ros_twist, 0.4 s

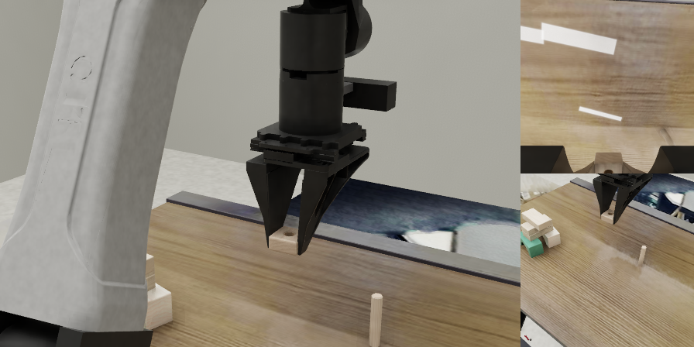R 342 39 77, -2 -1 -100, -1 -100 1, 24. Camera -187 -228 337, 83 46 -32, 48 -87 0

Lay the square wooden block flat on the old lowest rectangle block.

twist: {linear: {x: -0.090, y: 0.099, z: 0.036}, angular: {x: -0.01, y: 0.03, z: -0.12}}
gripper: {position: 0.013}
